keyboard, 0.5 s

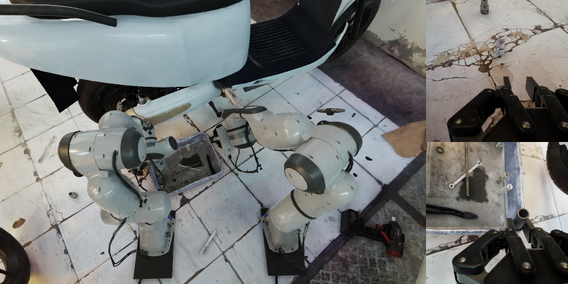R -14 1043 573, -66 71 22, -31 -53 79, 22. L -455 1125 447, -77 63 -10, -17 -5 98, 32. Camera 1208, -1 88 47, 100 1 0

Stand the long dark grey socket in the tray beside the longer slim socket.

R> a39 f32 k14 e15 j5 x22 L> a60 r1 s15 k1 q9 l5
